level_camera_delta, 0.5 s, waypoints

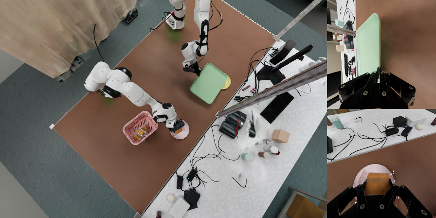R 126 1309 86, 30 83 -47, -85 1 -52, 70. L 350 1315 637, 49 78 -38, -65 62 44, 5. Camera 1405, 0 98 21, 100 0 0

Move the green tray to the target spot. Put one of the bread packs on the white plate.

R533552500492492495460 L474509415503504499495
